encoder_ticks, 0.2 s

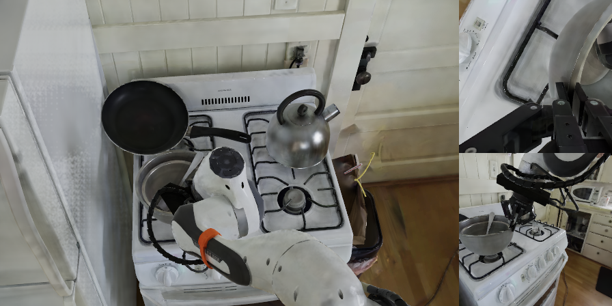R joints 31 -1 -27 -124 5 143 77, 619 48 136, 35 9 -93, 91 20 36, 9. Camera -37 252 1220, 57 -25 -78, -41 -91 0
2401,2035,1737,637,2101,3677,2926,9

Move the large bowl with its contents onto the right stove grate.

2400,2011,1739,619,2073,3691,2953,0
